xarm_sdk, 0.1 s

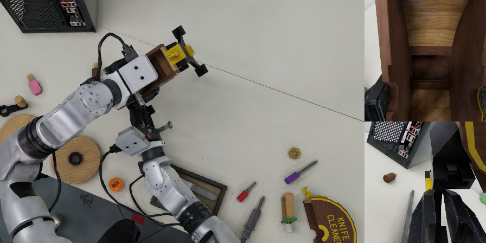R 351 170 100, 75 67 2, 57 -66 49, 8. L 391 154 191, 73 -26 -63, -55 -77 -32, 62. Camera 105 -38 942, 28 11 -95, 37 -93 0
right.set_servo_cartesian([351.3, 169.6, 100.5, 87.4, -60.8, 134.1])
right.set_gripper_position(82)
left.set_servo_cartesian([390.6, 153.8, 191.5, -153.2, -45.3, -55.0])
left.set_gripper_position(644)

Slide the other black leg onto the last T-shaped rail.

right.set_servo_cartesian([347.0, 165.0, 99.4, 87.0, -60.8, 133.8])
right.set_gripper_position(0)
left.set_servo_cartesian([384.1, 142.2, 186.4, -156.9, -45.2, -55.0])
left.set_gripper_position(228)
